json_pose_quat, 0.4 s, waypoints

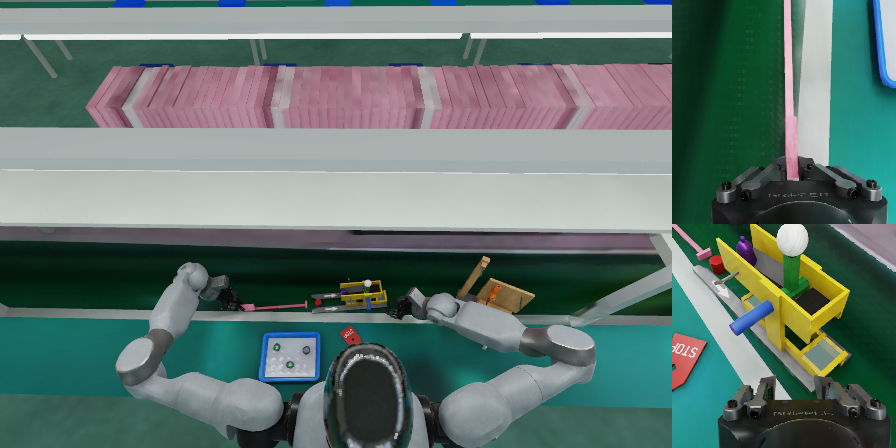R 439 -131 72, 35 50 -80, 82 -58 0, 39. L 439 448 39, 4 -37 -93, -99 -11 0, 12. Camera -81 37 1383, 57 3 -82, 2 -100 -2
{"right": {"position": [0.439, -0.131, 0.072], "rotation": [0.147, -0.841, -0.436, -0.284], "gripper": 0.039}, "left": {"position": [0.439, 0.448, 0.039], "rotation": [0.127, 0.730, -0.656, 0.141], "gripper": 0.012}}

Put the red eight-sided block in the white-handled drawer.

{"right": {"position": [0.469, -0.162, 0.068], "rotation": [0.134, -0.858, -0.403, -0.289], "gripper": 0.040}, "left": {"rotation": [0.127, 0.730, -0.656, 0.142], "gripper": 0.000}}
